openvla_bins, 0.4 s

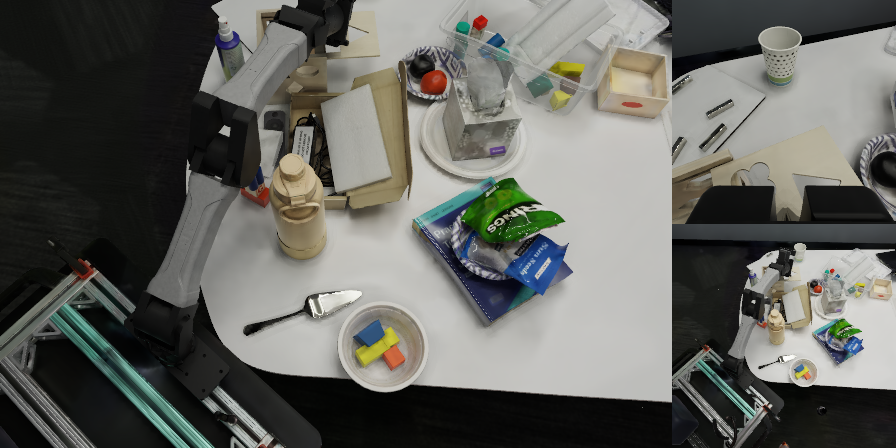R 4 -389 1110, 28 -45 85, 94 30 -15, 0. Camera 978, -1 -43 -90

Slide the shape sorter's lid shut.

128 128 128 128 128 128 2
